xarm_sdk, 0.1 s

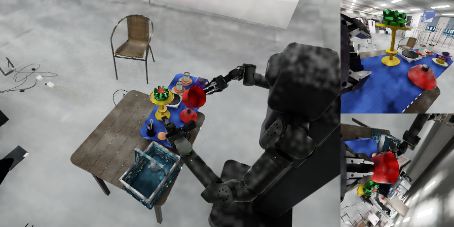R 384 -124 393, 61 76 -20, 72 -43 55, 21. L 552 68 237, 62 -64 -45, -45 18 -87, 82. Camera 228 750 1192, 26 -60 -75, -92 -39 0
right.set_servo_cartesian([384.1, -123.6, 393.1, 110.0, -54.1, 124.9])
right.set_gripper_position(165)
left.set_servo_cartesian([552.2, 67.5, 237.0, -117.3, -10.0, -130.7])
left.set_gripper_position(652)

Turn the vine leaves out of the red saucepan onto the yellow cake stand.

right.set_servo_cartesian([384.9, -116.3, 372.3, 118.8, -61.5, 113.9])
right.set_gripper_position(0)
left.set_servo_cartesian([547.6, 73.7, 230.9, -120.7, -18.5, -125.9])
left.set_gripper_position(655)
